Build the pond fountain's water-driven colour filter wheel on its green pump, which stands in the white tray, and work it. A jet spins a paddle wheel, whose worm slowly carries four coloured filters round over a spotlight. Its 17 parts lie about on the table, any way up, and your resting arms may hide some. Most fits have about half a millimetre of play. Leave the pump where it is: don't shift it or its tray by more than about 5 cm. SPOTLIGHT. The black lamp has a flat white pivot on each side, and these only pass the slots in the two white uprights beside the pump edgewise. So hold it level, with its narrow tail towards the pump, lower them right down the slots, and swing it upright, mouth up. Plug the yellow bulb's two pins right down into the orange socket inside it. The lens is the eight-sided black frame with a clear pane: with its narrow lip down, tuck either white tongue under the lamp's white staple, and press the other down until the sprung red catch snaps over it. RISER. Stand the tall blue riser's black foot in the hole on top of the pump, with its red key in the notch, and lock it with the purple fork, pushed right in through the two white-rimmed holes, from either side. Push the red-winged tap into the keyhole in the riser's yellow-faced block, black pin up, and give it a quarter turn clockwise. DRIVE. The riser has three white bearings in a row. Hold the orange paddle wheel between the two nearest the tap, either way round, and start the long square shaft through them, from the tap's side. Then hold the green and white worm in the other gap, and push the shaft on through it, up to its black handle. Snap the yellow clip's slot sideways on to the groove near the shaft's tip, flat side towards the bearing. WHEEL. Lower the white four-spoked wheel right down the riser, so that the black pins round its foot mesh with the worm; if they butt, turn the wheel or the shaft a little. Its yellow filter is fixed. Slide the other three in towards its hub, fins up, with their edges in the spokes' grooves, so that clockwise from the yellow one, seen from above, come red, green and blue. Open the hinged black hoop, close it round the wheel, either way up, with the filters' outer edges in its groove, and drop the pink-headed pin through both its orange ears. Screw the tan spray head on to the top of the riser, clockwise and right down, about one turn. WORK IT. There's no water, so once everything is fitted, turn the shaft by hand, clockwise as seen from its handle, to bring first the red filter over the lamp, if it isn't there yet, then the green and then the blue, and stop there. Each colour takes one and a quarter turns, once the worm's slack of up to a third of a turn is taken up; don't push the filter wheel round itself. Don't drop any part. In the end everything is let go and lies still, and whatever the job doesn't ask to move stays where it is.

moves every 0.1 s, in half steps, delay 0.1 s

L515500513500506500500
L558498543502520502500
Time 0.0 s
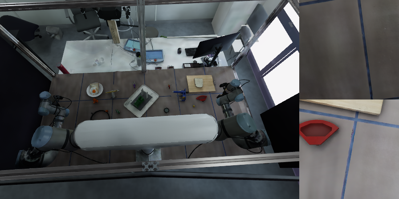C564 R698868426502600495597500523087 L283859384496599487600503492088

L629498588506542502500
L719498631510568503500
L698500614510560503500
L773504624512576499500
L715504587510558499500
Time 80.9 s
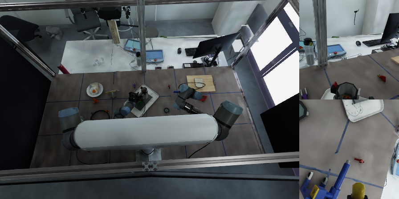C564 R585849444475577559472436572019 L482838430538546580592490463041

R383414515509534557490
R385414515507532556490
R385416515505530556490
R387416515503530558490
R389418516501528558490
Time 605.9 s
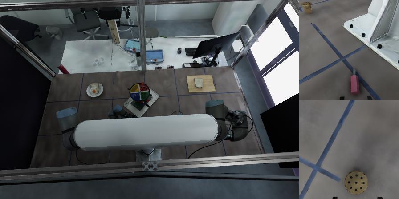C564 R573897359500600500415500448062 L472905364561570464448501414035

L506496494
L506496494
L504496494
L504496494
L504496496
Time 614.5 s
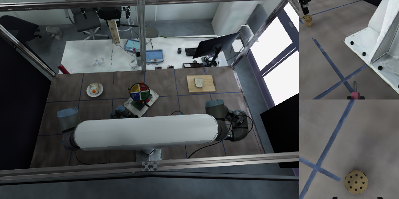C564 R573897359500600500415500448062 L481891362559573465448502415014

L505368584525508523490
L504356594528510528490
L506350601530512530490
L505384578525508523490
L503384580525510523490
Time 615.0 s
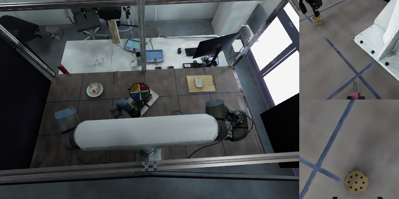C564 R573897359500600500415500448062 L482872375546585474443506418014

L505382586527510526490
L506374599530510528490
L507368613534512532490
L507364621536512534490
L504396594528510528490
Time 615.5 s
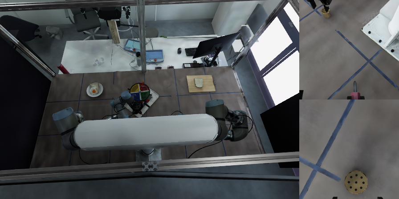C564 R573897359500600500415500448062 L483854390532594486438509422014

L504398600530510530490
L506400607532512532490
L507398623538514536490
L508398635542514539490
L507418619536512534490
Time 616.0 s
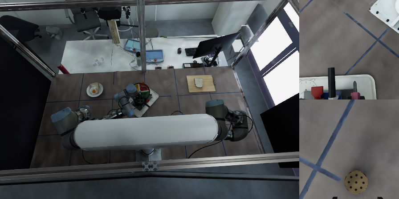C564 R573897359500600500415500448062 L484839407515599502431512428014

L506436597528510528490
L506452574523508523490
L504464560519506519490
L505472554517506515490
L505474550515506515490
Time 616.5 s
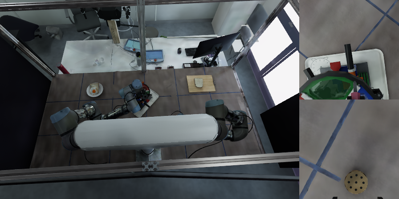C564 R573897359500600500415500448062 L484832419503599514427511433014

L504478542513504513490
L506482542513504513490
L505484544513504513490
L505486546513504513490
L505486548513506513490
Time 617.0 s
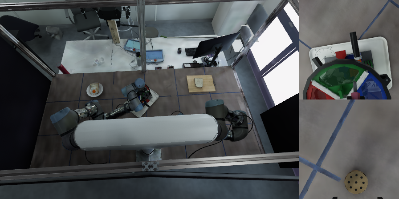C564 R573897359500600500415500448062 L484830425497598520425511435014

L505486548515506513490
L507486549515506513490
L506488538511504511490
L506492538511504511490
L508494539511504513490
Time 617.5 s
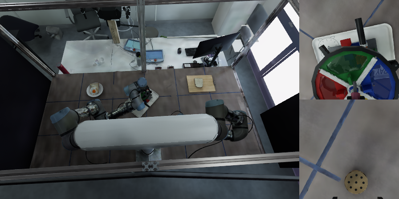C564 R573897359500600500415500448062 L485828432492596527423511438014

L508496543513506513490
L507496545515506515490
L507496547515506515490
L509496547515506513490
L509498549515506513490
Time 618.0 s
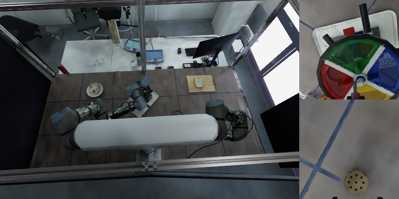C564 R573897359500600500415500448062 L485828439485593534420509440014

L509500549515506513490
L509504549515506513490
L509504549515506515490
L509506549515506515490
L509506549515506515490
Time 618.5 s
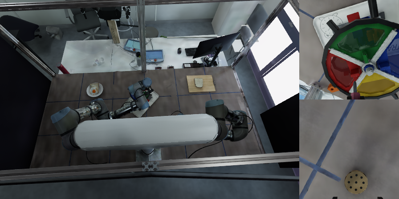C564 R573897359500600500415500448062 L485828446480589541418508443014

L509508547515506515490
L509510547515506513490
L509512547515506513490
L511512547515506513490
L509512545513506513490
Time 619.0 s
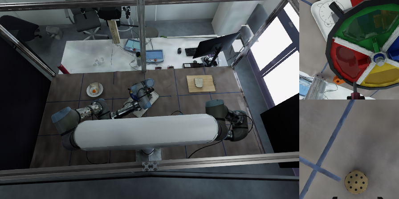C564 R573897359500600500415500448062 L486830454474584549416506446014

L510512543513504513490
L510512539511504511490
L510512535511504511490
L510512531510504509490
L508512527510504509490
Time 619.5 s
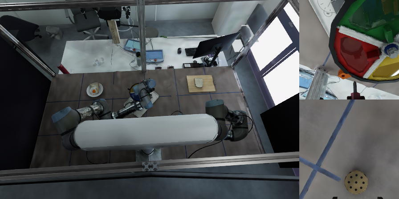C564 R573897359500600500415500448062 L486832460470579554415504448014

L509512525508504506490
L509510523508504506490
L509510521508502506490
L509508519506502504490
L507508516506502504490
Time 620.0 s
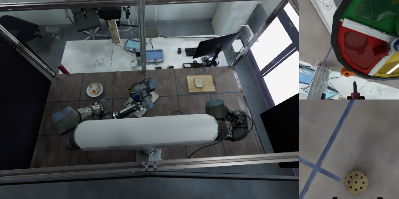C564 R573897359500600500415500448062 L487834464468575558414502449014

L507506514506502504490
L507506512504502504490
L507506510
L508504508504502502490
L508504508
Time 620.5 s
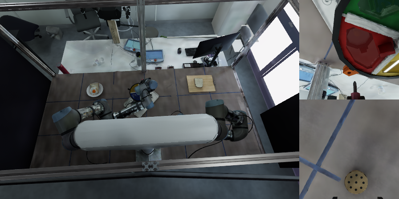C564 R573897359500600500415500448062 L487835466467573559414501450014

L508504508504502502490
L508504506
L506504506
L508504506504502502490
L508502506
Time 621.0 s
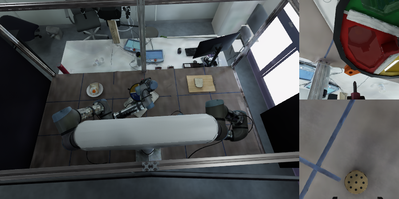C564 R573897359500600500415500448062 L487836467466572561413501450014

L508502506
L508502504
L508502504502502502490
L508502504
L508502504
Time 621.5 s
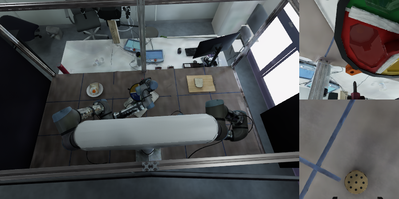C564 R573897359500600500415500448062 L487836468466571562413501451014

L506502504502502502490
L506502502
L506500500
L506500500
L506500498
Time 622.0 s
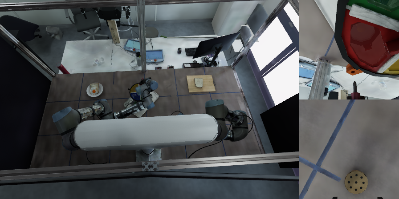C564 R573897359500600500415500448062 L487836469465570562413500451014

L506500498
L506498498
L504498500
hold
hold
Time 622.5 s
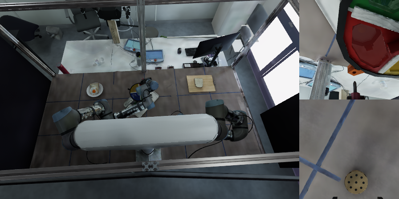C564 R573897359500600500415500448062 L488836469466570563413500452014

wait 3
L498502500
L498504500
L498506500
L498508500
L498510500
L496510500
L496512500
L496514498
L496514498
L498514498
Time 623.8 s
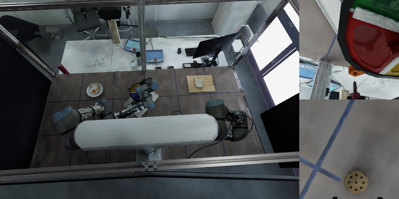C564 R573897359500600500415500448062 L488837469466570563412501452014

L498512498
L498512500
L496512500
L496514500
L496514500
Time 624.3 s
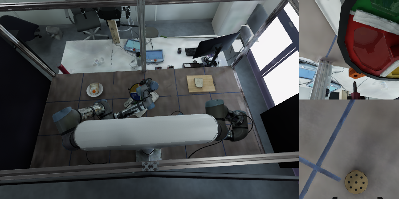C564 R573897359500600500415500448062 L488838469466570563412501452014

L496514498
L496512498
L498512498
L498512500
L498512500
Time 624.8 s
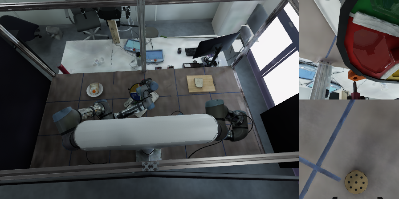C564 R573897359500600500415500448062 L488840469466570563412501452014

L498512500
L496512500
L496512498
L496512498
L496512498
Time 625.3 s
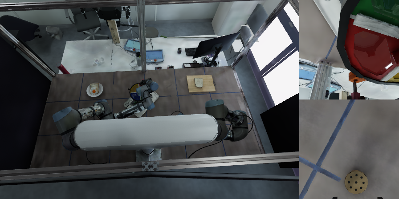C564 R573897359500600500415500448062 L488841469466570563412501452014

L496512500
L498512500
L498512500
L498512500
L498512498
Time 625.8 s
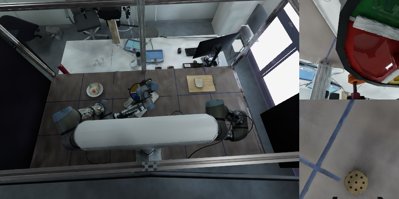C564 R573897359500600500415500448062 L488842469466570563412501452014

L496510498
L496512498
L496512500
L496512500
L496512500
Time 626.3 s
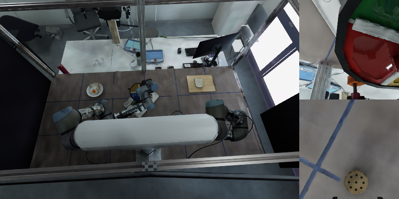C564 R573897359500600500415500448062 L488843469466570563412501452014

L496512500
L496510498
L498512498
L498512498
L498512500
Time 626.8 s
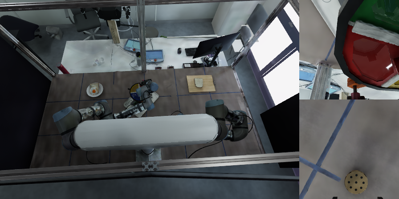C564 R573897359500600500415500448062 L488844469466570563412501452014

L498512500
L496512500
L496512500
L496512498
L496512498
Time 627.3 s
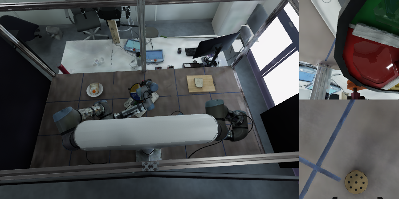C564 R573897359500600500415500448062 L488845469466570563412501452014

L496510498
L498510498
L498510500
L498510500
L496510500
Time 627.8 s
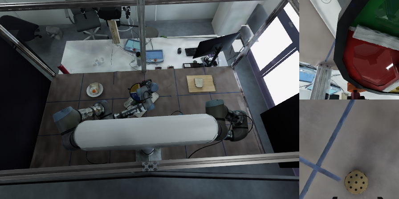C564 R573897359500600500415500448062 L488845469466570563412501452014

L496510500
L496508500
L496508498
L496506498
L498506498
L498504498
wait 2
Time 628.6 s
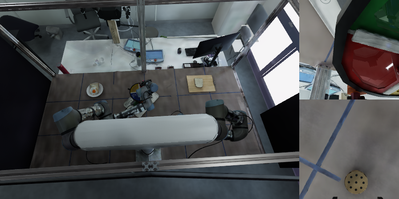C564 R573897359500600500415500448062 L488847469466570563413501451014

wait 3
L500500500500500500514
L500500500500500500508
L500500500500500500508
L500500500500500500508
L500500500500500500508
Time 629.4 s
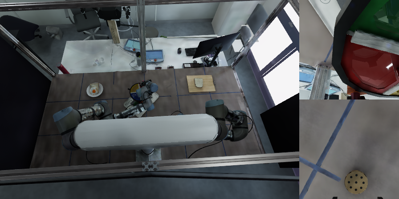C564 R573897359500600500415500448062 L488847469466570563413500451026

hold
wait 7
L507486490
L511474481
L516446473
L520422467
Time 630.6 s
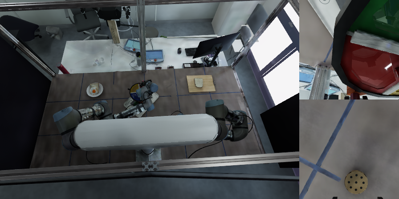C564 R573897359500600500415500448062 L488845468465570562413500451022

L520432471
L515448479
L511470487
L506484492
L504492494
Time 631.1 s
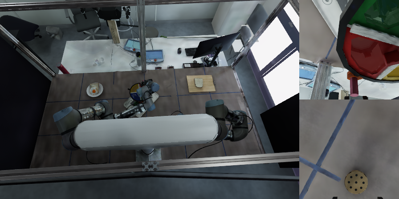C564 R573897359500600500415500448062 L490837465465570562413500451022

L504496496
hold
hold
hold
hold
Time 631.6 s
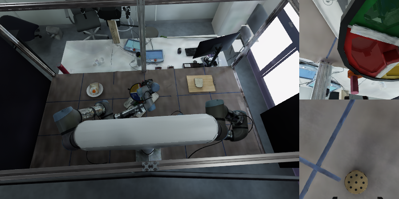C564 R573897359500600500415500448062 L491836464466570563413501452022

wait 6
R504500494
R507502488500502500500
R511504483500504500500
R513504479
R513504477500506500500
R515504477500506500500
R511510483
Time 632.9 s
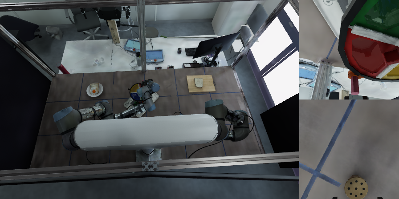C564 R575898356500600500414500449062 L491836464466570563413501452022

R507514488
R504518492
R504522496
R502520498
R502520500
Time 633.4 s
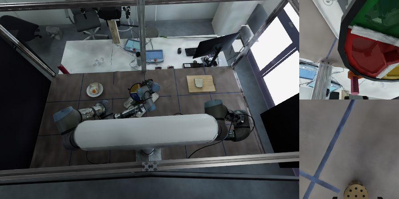C564 R576900354500600500413500451062 L491836464466570563413501451022

R500518500
R500518500
R500514500
R500514500
R500512500
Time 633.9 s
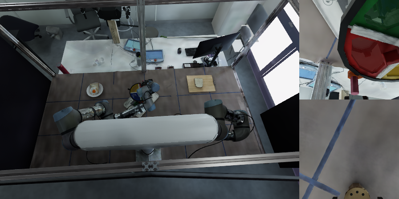C564 R576902354500600500413500451062 L490836464466570563413501451022

R500512500
R498512500
R498510500
R498510500
R500510500
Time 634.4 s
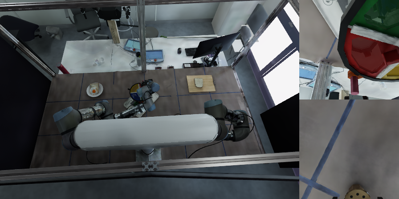C564 R576904354500600500413500451062 L490836464466570563413501451022

R500510500
R500510502
R500508502
R498508502
R498508500
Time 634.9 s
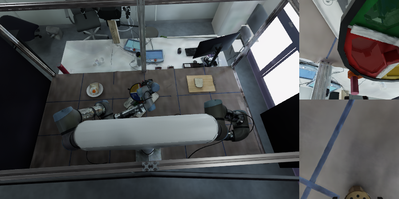C564 R576905354500600500413500451062 L490836464466570563413501451022

R498508500
R500508500
R500508500
R500508500
R500506500
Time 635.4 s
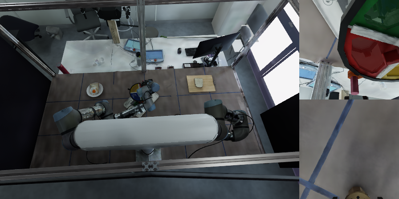C564 R576906354500600500413500451062 L490836464466570563413501451022

R500504500
hold
hold
hold
R498502500500500500460
R498502500500500500460
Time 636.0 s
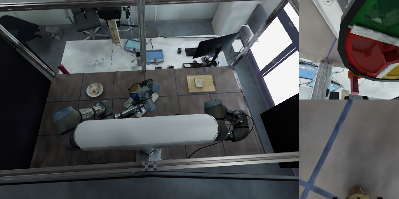C564 R576907354500600500413500451062 L490836464466570563413501451022

R500500500500500500460
hold
R500500500500500500460
R500500500500500500460
R500500500500500500460
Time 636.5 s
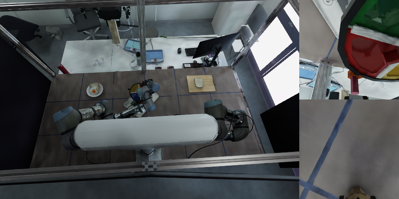C564 R576907354500600500413500451043 L490836464466570563413501451022

R500500500500500500460
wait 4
R500480500
R500462500
R500426500
R502396502
R502410502
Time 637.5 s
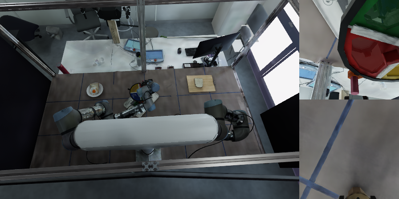C564 R576902354500600500413500451043 L490836464466570563413501451022

R502432502
R502460502
R502478500
R502492500
hold
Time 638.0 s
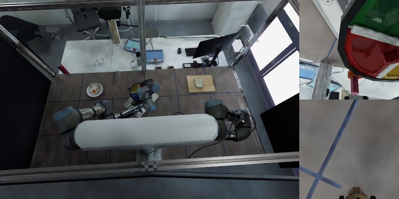C564 R576892354500600500413500451043 L490836464466570563413501451022

R500506500
R500508500
R500508500
R500508500
R498506500
